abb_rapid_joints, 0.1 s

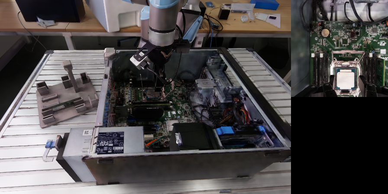R joints 62 -108 145 -128 -89 63, 312 -10 57, 1 1 -100, 100 0 1, 50. Camera 766 -94 464, -69 6 -72, 6 100 3
MoveAbsJ [62.3,-107.6,145.5,-128.1,-89.3,63.1], vmax, fine, tool0;
g_MoveTo 49.6;

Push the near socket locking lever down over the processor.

g_MoveTo 46.2;
